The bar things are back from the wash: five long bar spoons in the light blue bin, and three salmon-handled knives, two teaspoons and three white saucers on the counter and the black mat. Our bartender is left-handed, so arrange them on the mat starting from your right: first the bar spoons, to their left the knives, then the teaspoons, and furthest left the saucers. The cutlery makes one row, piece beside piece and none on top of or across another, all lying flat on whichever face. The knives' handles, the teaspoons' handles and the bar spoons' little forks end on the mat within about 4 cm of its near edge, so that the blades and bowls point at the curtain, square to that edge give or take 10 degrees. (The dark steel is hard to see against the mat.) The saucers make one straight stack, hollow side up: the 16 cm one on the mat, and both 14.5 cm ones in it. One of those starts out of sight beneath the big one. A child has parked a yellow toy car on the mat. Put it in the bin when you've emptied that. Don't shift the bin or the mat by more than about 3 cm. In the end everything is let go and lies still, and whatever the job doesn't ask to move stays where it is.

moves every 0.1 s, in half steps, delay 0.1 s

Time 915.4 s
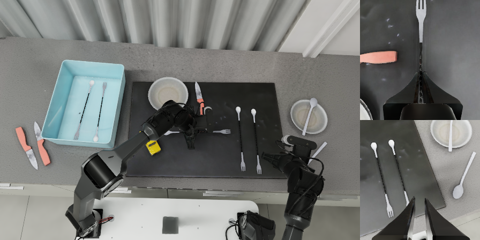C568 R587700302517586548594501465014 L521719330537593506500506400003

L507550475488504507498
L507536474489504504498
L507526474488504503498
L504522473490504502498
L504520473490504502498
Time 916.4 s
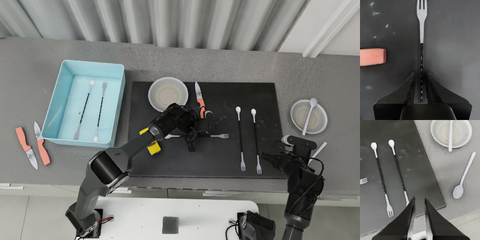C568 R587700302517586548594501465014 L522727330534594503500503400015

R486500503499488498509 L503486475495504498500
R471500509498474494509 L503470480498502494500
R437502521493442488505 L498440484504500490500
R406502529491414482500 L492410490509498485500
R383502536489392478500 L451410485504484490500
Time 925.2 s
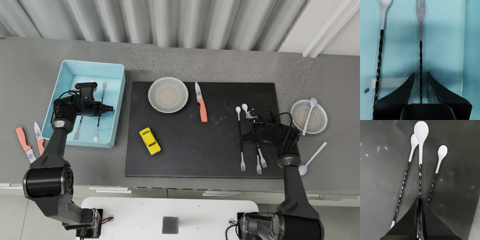C568 R578718329496594533599500511004 L427727357515593534599486495015

R561560497485532500497 L510528492491502499500
R535560497484514498497 L508528493491502499485
R526554494485506495497 L510528492491502499485
R521542494487502494497 L509526490491502499500
R521536494489500494497 L509524490491502499500
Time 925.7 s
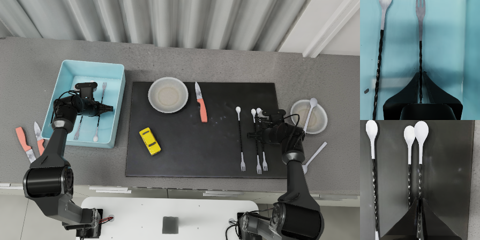C568 R583725327499596526600502497004 L427727358515593534599486495003

R520528496491500495497 L507524491494502500500
R518524497494500496497 L507522491494502500497
R518520497496500495514 L506510493496500500498
R516520496496500495512 L502496495500500500497
R516514498498498494508 L499472498507500501498
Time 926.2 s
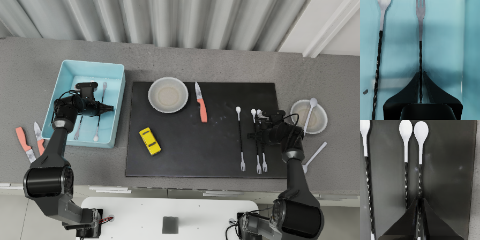C568 R584727327499597524600502496010 L428727358515593535599486494003

R516508498500498494500 L496446501513500501498
R512490502506498493500 L496412501512498502498
R507474508512498493500 L496378501511498500498
R506446498521502494500 L494360500509498501498
R504426490526506494500 L494356496505498502498
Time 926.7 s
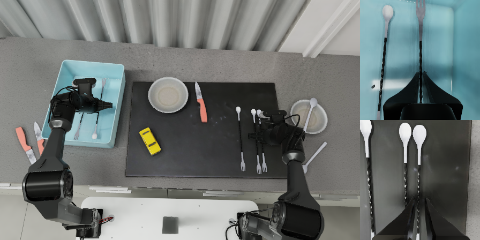C568 R584723327501596529600500496014 L429715358515592536599486493003

R508418445524518495500 L491384493
R512420402518532497500 L491410493
R516428379517540500500 L491442493505498502498
R520434380516544498500 L490458496507498501498
R520454410512536497500 L490468497507498501498
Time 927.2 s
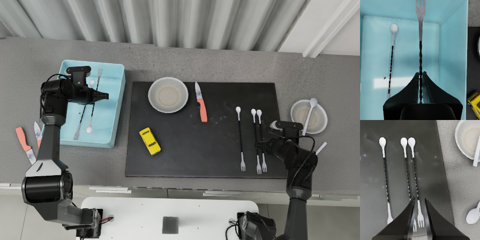C568 R584705312508589544598501480014 L429703358515593535599486494003

R517474439507526497500 L489470500509496501498
R515494472503514497500 L489470500509496501498
R515504494499508498500 L489470500509496501498
R517508504497504497500 L492472501507498501498
R516510507 L494480500505498502498
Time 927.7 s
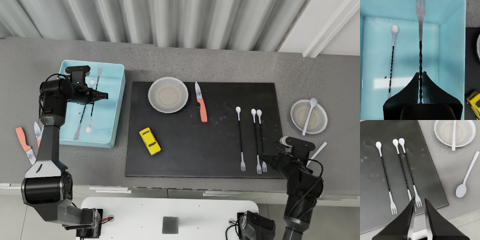C568 R585699301514586548594503467014 L428701358515592536599486494003

R515510509 L496490500
R515510509
R512508508
R510504509
R507504508
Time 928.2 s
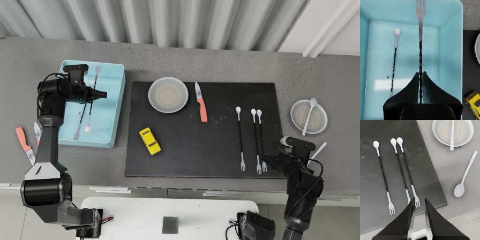C568 R586699301516586548594501466014 L428699358514592538599487494003

R504502505
hold
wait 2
L516496496502508499498
L531490492504514500498
L573476477510534503498
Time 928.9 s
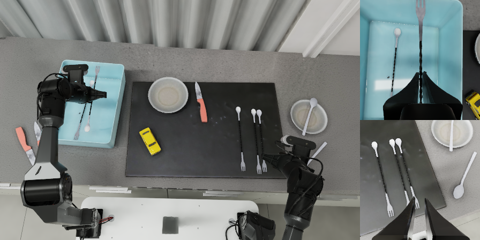C568 R587700302516586548594501466014 L428698358514591538599488493003

L615466464515552505498
L650472455515570505498
L667482450513578506498
L673504448509582507498
L674520445506584509498
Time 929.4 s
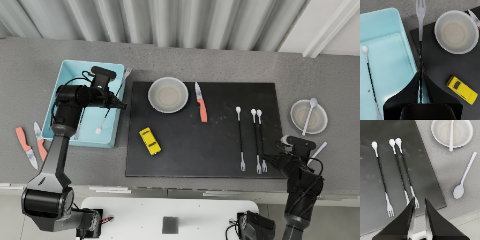C568 R587700302516586548594501466014 L456692349528588538586495449003

L674532445504582509498
L673540448504580509498
L676546449504578509498
L676544449506578509498
L676542449509576505498
